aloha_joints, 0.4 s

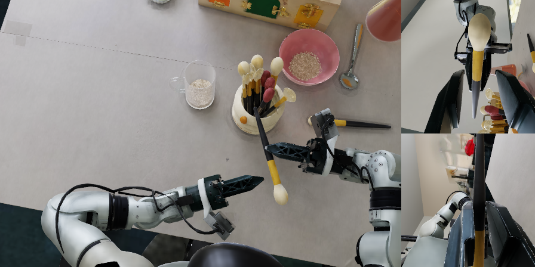R joints -62 -43 37 39 92 78 56, 286 -32 159, -5 100 -1, 10 0 -100, 12. L joints -36 59 -76 -31 50 18 29, 224 -19 147, 47 -86 19, 17 -12 -98, 34. Camera 91 54 908, 24 6 -97, 25 -97 0
[-0.627, 1.030, -1.324, -0.547, 0.879, 0.316, 0.510, 0.41, -1.076, -0.743, 0.647, 0.678, 1.601, 1.354, 0.977, 0.14]

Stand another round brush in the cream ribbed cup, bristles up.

[-0.703, 0.901, -1.318, -0.501, 0.871, 0.343, 0.407, 0.42, -1.076, -0.743, 0.647, 0.678, 1.601, 1.354, 0.977, 0.00]
